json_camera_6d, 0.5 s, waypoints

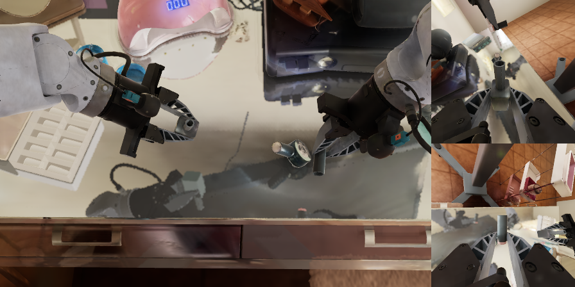R 156 12 837, -51 52 69, -86 -32 -40, 16. L -43 -22 893, 77 30 55, -28 95 -13, 27. Camera 870, -2 -48 -88
{"right": {"position": [0.156, 0.012, 0.837], "rotation": [-0.009, 0.796, -0.605, -0.858, -0.317, -0.405], "gripper": 0.016}, "left": {"position": [-0.043, -0.022, 0.893], "rotation": [0.567, 0.051, -0.822, -0.279, 0.951, -0.133], "gripper": 0.027}}

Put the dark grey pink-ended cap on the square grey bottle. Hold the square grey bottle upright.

{"right": {"position": [0.122, 0.003, 0.820], "rotation": [0.315, 0.854, -0.414, -0.756, -0.039, -0.654], "gripper": 0.000}, "left": {"position": [-0.039, -0.032, 0.885], "rotation": [0.377, 0.224, -0.899, -0.508, 0.861, 0.001], "gripper": 0.000}}
